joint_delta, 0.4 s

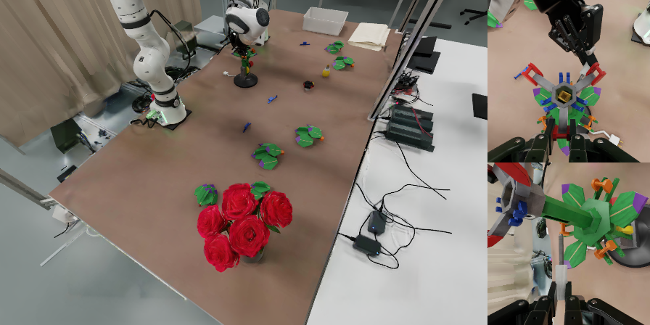R joints 25 -5 18 -136 48 105 -58, 175 -121 251, -65 34 -68, 70 -8 -71, 14. L joints -79 -23 6 -148 13 155 -15, 164 23 324, 20 -48 -86, -92 -38 0, 19. Camera 859 -1159 866, -32 51 -80, 86 50 -3

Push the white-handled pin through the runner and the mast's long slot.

R500500500500500500500486 L506526499483510544490481
